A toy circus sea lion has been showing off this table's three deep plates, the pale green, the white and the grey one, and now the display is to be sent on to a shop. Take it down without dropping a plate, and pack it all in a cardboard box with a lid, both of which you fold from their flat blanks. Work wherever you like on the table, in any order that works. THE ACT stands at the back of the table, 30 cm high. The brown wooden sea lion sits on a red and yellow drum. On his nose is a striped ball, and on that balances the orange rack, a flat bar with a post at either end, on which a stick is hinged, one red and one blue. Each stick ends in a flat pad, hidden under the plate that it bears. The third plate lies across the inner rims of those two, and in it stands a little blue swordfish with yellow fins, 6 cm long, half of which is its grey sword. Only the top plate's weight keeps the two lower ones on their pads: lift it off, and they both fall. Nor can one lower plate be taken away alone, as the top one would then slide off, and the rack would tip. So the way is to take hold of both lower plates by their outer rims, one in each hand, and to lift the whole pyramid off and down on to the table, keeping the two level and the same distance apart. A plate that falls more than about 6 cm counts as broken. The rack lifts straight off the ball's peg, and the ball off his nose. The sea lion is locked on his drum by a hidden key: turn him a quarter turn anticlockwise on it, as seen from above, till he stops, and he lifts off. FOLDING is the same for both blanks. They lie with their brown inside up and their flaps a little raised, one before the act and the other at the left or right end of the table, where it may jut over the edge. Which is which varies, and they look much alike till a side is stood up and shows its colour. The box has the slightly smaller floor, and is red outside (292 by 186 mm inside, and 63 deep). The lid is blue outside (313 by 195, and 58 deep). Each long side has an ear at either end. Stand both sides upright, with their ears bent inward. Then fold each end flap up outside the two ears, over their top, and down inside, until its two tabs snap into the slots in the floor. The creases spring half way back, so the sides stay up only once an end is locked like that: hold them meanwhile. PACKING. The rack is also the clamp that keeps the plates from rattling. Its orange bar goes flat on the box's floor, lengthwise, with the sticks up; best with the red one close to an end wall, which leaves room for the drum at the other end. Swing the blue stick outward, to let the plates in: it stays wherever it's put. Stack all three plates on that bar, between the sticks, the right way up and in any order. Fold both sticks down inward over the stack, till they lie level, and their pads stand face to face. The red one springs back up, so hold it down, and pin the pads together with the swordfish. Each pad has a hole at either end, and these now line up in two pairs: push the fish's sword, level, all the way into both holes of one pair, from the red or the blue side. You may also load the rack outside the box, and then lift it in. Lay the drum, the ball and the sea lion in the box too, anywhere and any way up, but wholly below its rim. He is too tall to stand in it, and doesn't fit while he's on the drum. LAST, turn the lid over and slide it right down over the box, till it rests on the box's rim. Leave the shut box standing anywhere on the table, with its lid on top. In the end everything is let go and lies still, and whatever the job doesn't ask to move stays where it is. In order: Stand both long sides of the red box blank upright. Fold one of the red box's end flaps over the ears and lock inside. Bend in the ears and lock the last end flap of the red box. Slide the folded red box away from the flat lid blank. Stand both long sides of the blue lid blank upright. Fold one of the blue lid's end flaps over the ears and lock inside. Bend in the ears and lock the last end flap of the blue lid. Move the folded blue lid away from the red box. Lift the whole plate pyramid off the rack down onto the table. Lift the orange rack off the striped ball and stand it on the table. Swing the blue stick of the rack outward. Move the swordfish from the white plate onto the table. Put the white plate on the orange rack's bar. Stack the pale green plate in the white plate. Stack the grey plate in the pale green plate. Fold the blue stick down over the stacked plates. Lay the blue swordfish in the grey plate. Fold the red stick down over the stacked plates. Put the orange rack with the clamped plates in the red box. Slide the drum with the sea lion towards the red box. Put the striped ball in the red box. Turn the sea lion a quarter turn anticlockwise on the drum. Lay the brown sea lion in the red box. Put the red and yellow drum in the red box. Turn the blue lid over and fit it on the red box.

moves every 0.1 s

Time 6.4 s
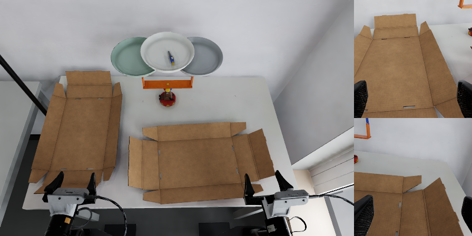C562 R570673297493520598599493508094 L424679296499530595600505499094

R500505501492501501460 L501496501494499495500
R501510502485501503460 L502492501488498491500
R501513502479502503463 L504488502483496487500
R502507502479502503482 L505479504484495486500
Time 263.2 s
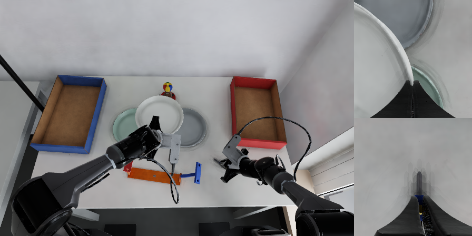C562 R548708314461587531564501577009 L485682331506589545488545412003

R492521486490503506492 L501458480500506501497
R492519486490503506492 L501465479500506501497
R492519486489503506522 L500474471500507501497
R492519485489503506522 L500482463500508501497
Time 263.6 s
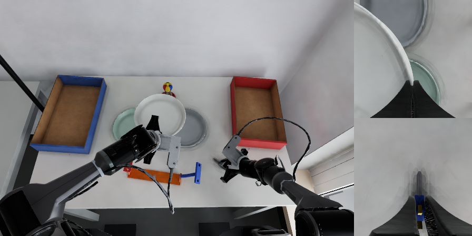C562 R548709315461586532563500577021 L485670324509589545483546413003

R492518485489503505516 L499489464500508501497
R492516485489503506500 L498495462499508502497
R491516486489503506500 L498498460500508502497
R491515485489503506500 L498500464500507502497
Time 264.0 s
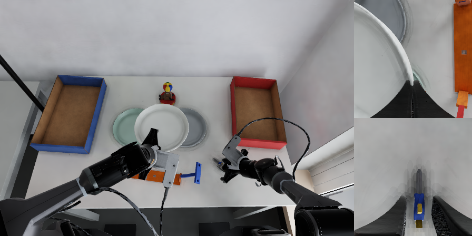C562 R548709315461586532564500577029 L485667311514589544476546414003

R491501488490503506500 L498501465500507503497
R492486491491503506500 L499501466500507503497
R491473494492502505500 L499502465500508503497
R490481492491501506500 L499503476500505503497
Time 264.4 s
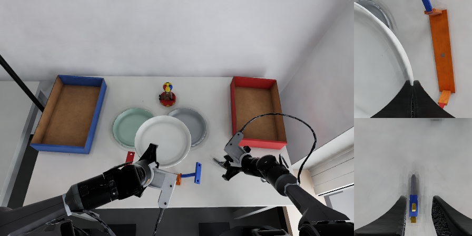C562 R548701316462586534564499576029 L485666299518589542470546416003

R488485482491497507478 L499506474500506503497
R485485473491491508478 L499509468500507504497
R485486473492491508490 L499510468501507504497
R485485473492490508500 L498522474501505504497
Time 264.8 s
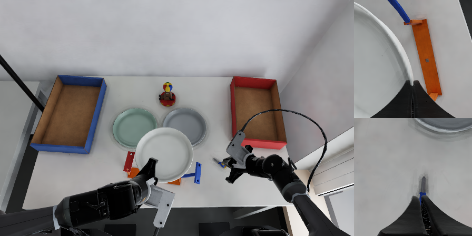C562 R547693311458585531557498582006 L485667289521589541465546418003

R485483472492489508500 L498534481501504504497
R484483473492489508500 L500538486501504504497
R484483473492489509500 L499541493501503503497
R483483473492488509500 L497543498502503502497
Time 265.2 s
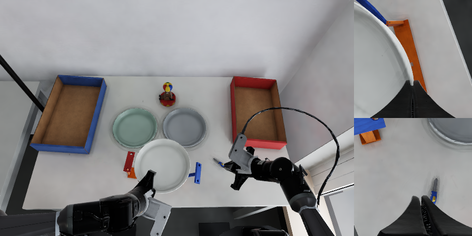C562 R546685304453584526546497589006 L483678285521589540463545419003

R483481473493488509500 L494546501502502502497
R483486478492490509500 L490543502502502503497
R484492483491493509500 L487538504501502503497
R485497488490495509500 L486532504501502504497
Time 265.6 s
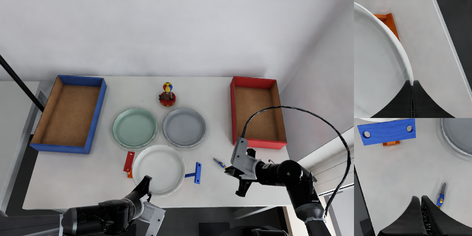C562 R545678299450584523536496593006 L479689284522589540462545419003

R486499490490496509500 L488527504501502504497
R486500492490497509500 L490522503501501503497
R487502493490498509500 L494516502501501503497
R487504495490499509500 L495515502501501503497
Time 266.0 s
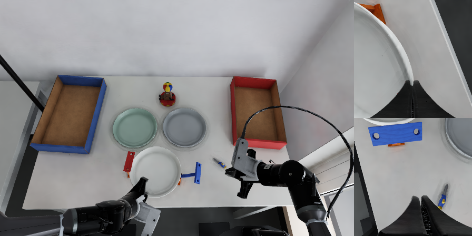C562 R544677298449583521533496594006 L476694285522589540462546420003

R487505496490500509500 L496515502501501504497
R487505496490500509500 L496516502501501504497
R486505496490500509500 L496516501501501504497
R486505496490500509500 L495518501500501505497
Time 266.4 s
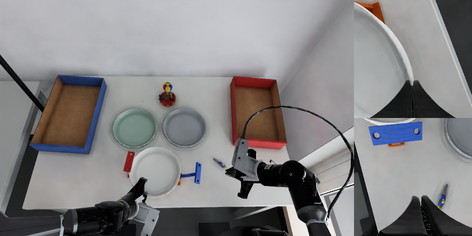C562 R545677298449583522533495594006 L476696285523588541463547420003

R486505496490500509500 L495519501500501505497
R486505496490500509500 L495516501500502506497
R486505496490500509500 L496513500500502506497
R486505496490500509500 L496511500500501506497
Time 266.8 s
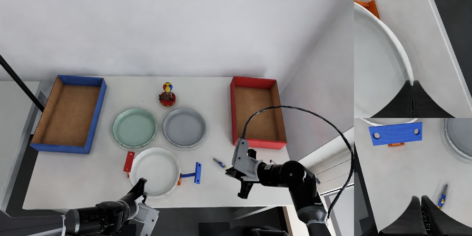C562 R545677298449583522533495594006 L476698285524588541463547420003

R486506496489500509500 L496510500500501506497
R488506497490500508500 L496510501500501506497
R490504498492501506500 L496510501500501506497
R492504498494501505500 L496510501500501506497
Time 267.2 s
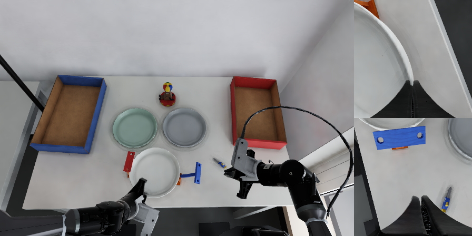C562 R543677297447583520532498595006 L476698285523588541463547420003

R492503498494501505500 L496510501500502505497
R492504499494501505500 L496510501500502505497
R492504499493501505500 L496510500500502506497
R492504498494501505500 L496509500501502506497
R492504499494501505500 L496509500501502506497
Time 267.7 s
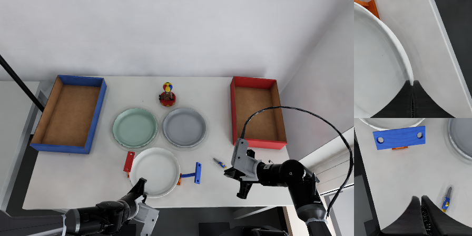C562 R543677297447583520533498595006 L476698285524588541463547420003

R492504499494500505500 L495509501501501506497
R492504499494501505500 L495509500500501506497
R492503499494501505500 L495510500500501506497
R492503498494501505500 L495510500500502506497
R492504499494501505500 L491516499500502508497
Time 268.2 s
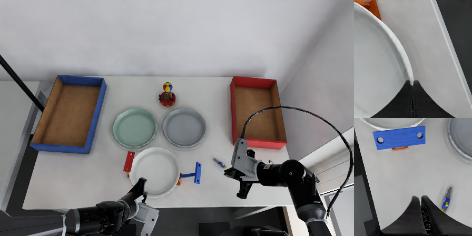C562 R543677297447583520533498595006 L476698285524588541463547420003

R492504499494501505500 L488522498500502510497
R492504499494501505500 L487526498500502512497
R493504499494501505500 L488529499500502512497
R493504499494501505500 L490526499500502510497
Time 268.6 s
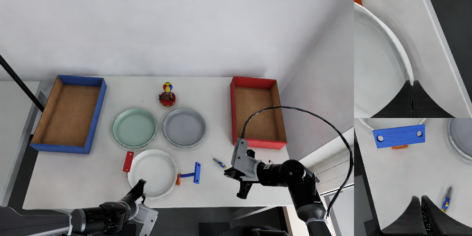C562 R543677297447583520533498595006 L473703285519589541460545420003

R492504499494501505500 L491523499500501508497
R492504498494500505500 L492517499500501507514
R492504498494500505500 L493513499500501507512
R492504498494501505500 L493511499501501507508
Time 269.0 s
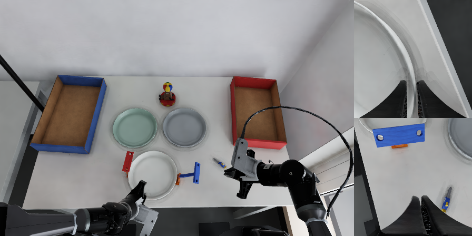C562 R543677297447583520533498595006 L473706285518589541460545420014

R492504498494501505500 L492511499500501507500
R492504498494500505500 L492510499500501507500
R492504498493501505500 L492511499500502507500
R492504498494500505500 L492496496500501506500
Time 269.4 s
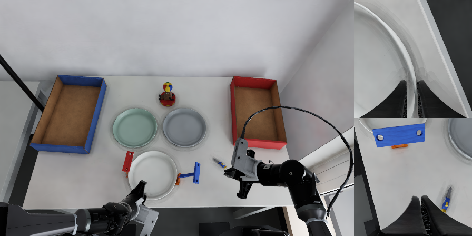C562 R543677297447583520533498595006 L474705285519589541460545420014

R492504498494501505500 L492481492500501505500
R492504498494501505500 L496471497501494506500
R492504498493500505500 L500468505501486507500
R492504498493501505500 L502469512500480508500
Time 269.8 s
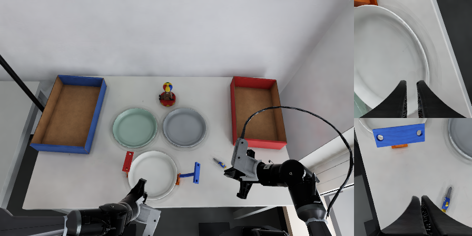C562 R543677297447583520533498595006 L476694285517589543468546417014

R492504498494501505500 L503470515500478508500
R492504499494501505500 L501475521500477508500
R492504499494500505500 L500480527500477508500
R492504499494501505500 L497488535500477507500
